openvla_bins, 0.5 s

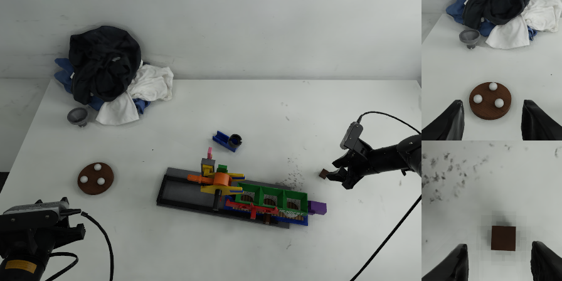R 346 82 820, -41 26 87, 57 -68 47, 39. L -294 122 547, -13 -51 85, 99 -8 10, 38. Camera 774, 0 -57 -82

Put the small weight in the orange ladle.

123 129 140 127 135 142 103 128 128 128 128 128 128 99
